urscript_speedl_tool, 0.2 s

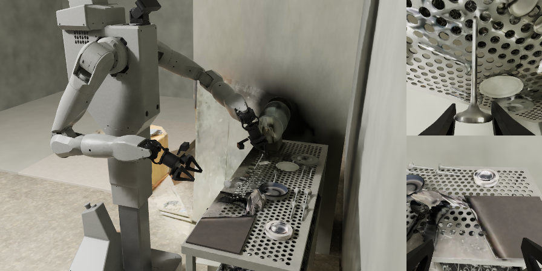R -30 677 1393, 87 39 -30, -32 0 -95, 89. L 297 717 1729, 43 90 5, -20 4 98, 35. Base. Head 0 52. Camera 849, 0 34 94, 100 0 0

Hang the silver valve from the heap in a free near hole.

speedl(in_tool([0.000, 0.000, 0.000, 0.00, 0.00, 0.00]), a=5) # right
rq_move(2) # right
speedl(in_tool([-0.022, 0.011, 0.013, 0.04, -0.58, 0.35]), a=5) # left
rq_move(255) # left
set_base([0.000, 0.000, 0.00])
set_head([0.00, 0.00])
